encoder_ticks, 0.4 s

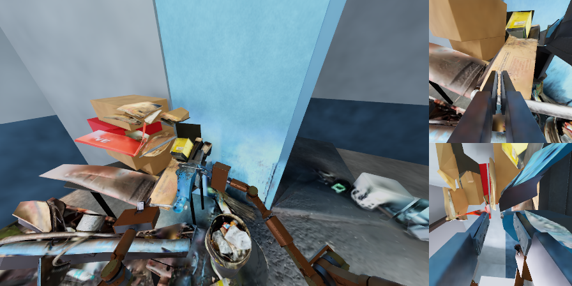R joints 128 -98 -96 -76 86 37 19, 631 39 271, 48 88 8, 1 9 -100, 27. L joints 92 94 -58 -108 70 51 -74, 532 330 155, 98 6 -20, 6 -100 0, 2. Base. Camera 109 -2 739, 87 -4 -49, -4 -100 0
3499,932,954,1185,3026,2471,2266,27,3098,3113,1390,819,2846,2628,1206,2,0,0,2048

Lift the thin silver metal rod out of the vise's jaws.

3512,937,935,1197,3036,2456,2270,26,3097,3109,1390,824,2841,2628,1206,0,0,0,2048
